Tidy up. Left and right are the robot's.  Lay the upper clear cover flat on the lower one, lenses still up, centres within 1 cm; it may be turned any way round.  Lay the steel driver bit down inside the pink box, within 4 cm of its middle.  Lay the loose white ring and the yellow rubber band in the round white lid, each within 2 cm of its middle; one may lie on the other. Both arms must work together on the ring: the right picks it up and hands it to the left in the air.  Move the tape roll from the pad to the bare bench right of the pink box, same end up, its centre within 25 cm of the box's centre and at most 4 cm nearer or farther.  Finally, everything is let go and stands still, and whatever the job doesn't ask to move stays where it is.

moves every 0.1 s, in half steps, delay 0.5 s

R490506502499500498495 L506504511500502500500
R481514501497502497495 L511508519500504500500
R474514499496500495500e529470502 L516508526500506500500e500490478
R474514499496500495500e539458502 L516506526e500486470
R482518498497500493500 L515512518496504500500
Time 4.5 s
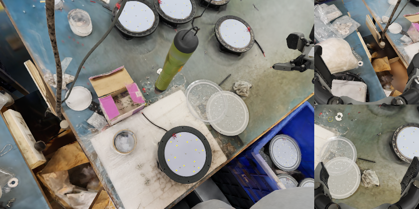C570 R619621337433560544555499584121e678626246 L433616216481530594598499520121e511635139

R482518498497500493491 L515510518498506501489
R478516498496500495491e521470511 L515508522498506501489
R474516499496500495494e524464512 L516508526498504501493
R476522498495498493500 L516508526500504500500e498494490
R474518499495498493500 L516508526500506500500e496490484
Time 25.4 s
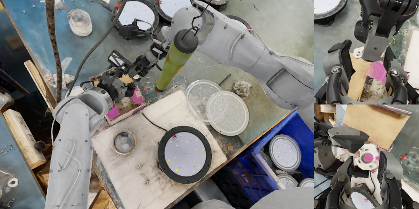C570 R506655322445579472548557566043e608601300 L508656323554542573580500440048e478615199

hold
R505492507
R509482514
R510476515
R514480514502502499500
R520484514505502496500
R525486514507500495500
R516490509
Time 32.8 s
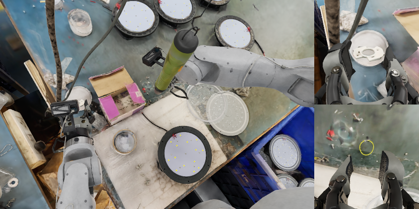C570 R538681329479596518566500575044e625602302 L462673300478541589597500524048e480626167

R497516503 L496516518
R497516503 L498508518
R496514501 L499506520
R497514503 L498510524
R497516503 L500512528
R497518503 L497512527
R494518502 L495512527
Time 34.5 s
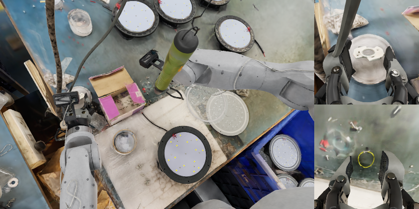C570 R536688331479596518566500575043e622605301 L459682309478541588597500524048e484629179

R508504504501502497488
R507504502499502498488
R507504502500500500488
R507504502500500500494
R506504500499500498494
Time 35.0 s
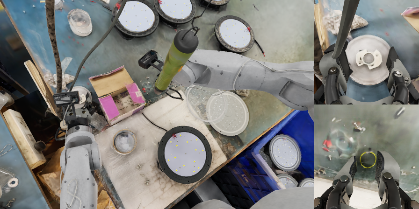C570 R535688330478596518566501576029e622605301 L460682309478541589597500524058e484629179

R507496497499500498494
R510486498499500498504
R510478498 L501494491
R503472501 L504486482
R497472503 L503488480
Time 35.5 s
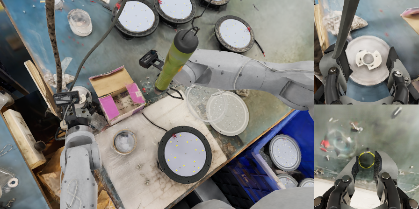C570 R536688331478596519566500575024e622605301 L460681309478541589597500524058e484628179

R494478502 L504492483
R494480500 L503494486
R494482500 L503496486
R494482500 L501496487
R492482501 L501496487
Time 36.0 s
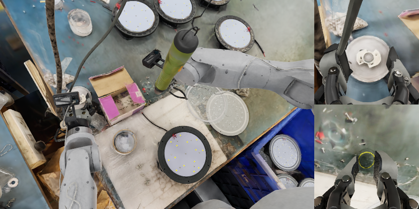C570 R539686330481597518566499575024e624603301 L460679308478541589597501523058e483628177

R492482501 L500496489
R492484501 L500498489
R492484501 L501498491
R491486499 L501498491
R489488500 L503498490
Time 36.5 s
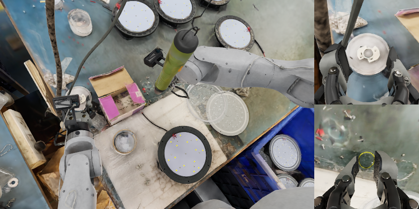C570 R540684330481596518566499575024e626602302 L461677305478541589597501523058e482628173

R489490500 L502498489
R490490502 L502498489
R490490502 L500498489
R492492501 L501498491
R493494498 L501498491
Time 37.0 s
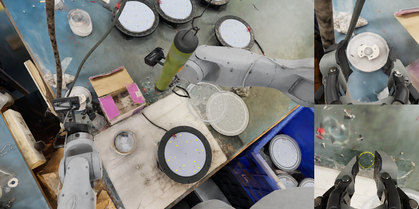C570 R541683330481596518566499575024e626602302 L461675303478541589597501523058e481627170

R495496498 L501498491
L500500494
L499502496
L499502498
L499502498
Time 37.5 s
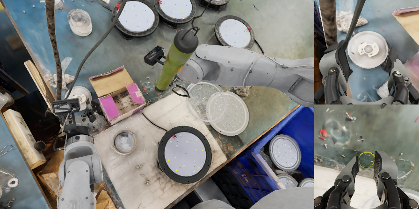C570 R540682331480596518566500575024e626601302 L462674301478541589597501523058e480627168

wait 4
R491492499495500504500 L505492496499508498500
R482486498489498511500 L509480495499514498500
R482484503491500510500 L502476495498514501500
R487486505490500508500 L505474496498514501494
R484486502488498509500 L505472496498516501494
R482484503486500509500 L506470498500516500500
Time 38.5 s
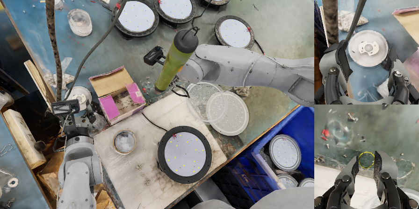C570 R539681330479596517566501575024e626601302 L462673300480541589597500522058e480626167

R479482501486500509500 L506470498501516502500
R486488503491500505500 L504478499499512503500
R485488501491500505500 L506478498498512501495
R482484498488498509500 L513474500500516500495
R479480501487498511500 L511472500500516500500
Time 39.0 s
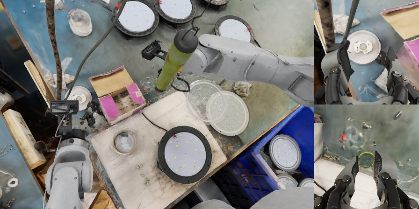C570 R533677330470595507563514576024e626601302 L465669298492543590600499509053e476622164

R480482503487500511500 L511472500500516500500
R484486504490500508500 L509474501501514502500
R485488501489500506500 L514478503501512502500
R483486500489500506500 L522478507500514500500
R481484501490498508500 L524478508500514500500
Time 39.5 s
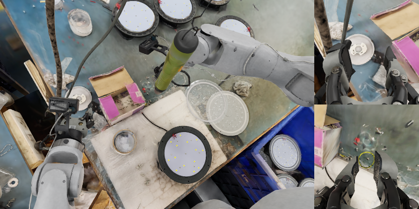C570 R528673329462593497560527575024e624601302 L467663297504544589600499496048e472619163

R481484501488498509500 L522478507503514501500
R482486503488500509500 L524480506503516501500
R486488503492500507500 L517484506500512500500
R487490500493500505500 L516486509500508500500
R487490499494500502500 L522488509502510499500e504508511
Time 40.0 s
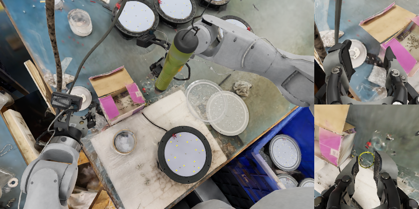C570 R523668329455588487557539572024e621601302 L472658297515545588599499483048e470616164

R484488497495500504500 L529488510502512499500
R483488496493500505500 L525488510502512499500
R486488497493500505500 L525488510501512502500
R484488497493498505500 L523486511501512502500
R487490499 L521488509502510499500
